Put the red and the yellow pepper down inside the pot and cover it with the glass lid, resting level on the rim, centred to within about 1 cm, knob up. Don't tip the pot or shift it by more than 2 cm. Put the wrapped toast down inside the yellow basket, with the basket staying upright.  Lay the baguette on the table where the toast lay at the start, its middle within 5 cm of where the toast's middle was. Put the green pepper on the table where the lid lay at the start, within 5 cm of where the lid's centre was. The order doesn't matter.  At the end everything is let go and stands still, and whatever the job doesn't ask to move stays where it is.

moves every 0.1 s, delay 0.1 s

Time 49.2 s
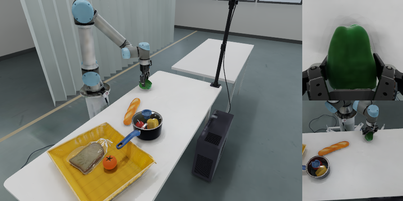C533 R488680587499600499535501594067

R547474461
R551481457
R556489453
R556492453
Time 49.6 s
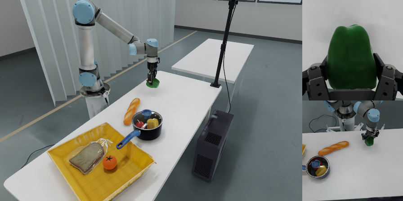C533 R504671574500600499535501594067

R556498452
R556500452
R556505452
R557507452
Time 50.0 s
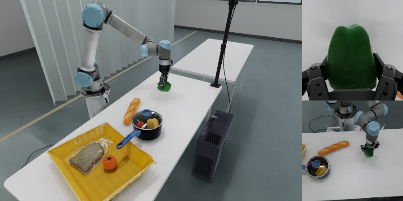C533 R525670557499600499535501594067

R553515455
R551520457
R534526471
R522527481
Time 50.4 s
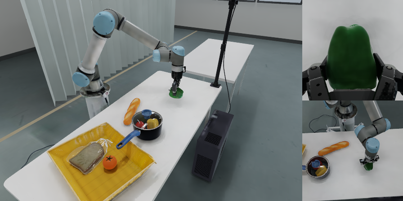C533 R544675542499600499535501594067

R507523494
R504516497
R500507500
R499504500
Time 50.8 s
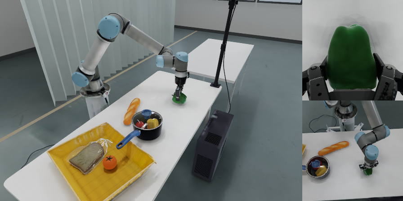C533 R548682539499600499535501594067

hold
hold
hold
R500501500500500500523
R500501500500500500523
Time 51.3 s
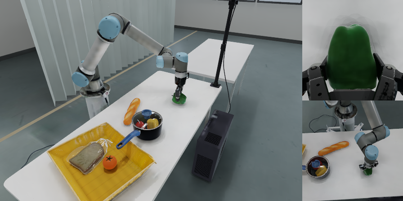C533 R548683539499600499535501594067

R500493500500500500523
R500485500500500500518
R500465500500500500506
R501451500
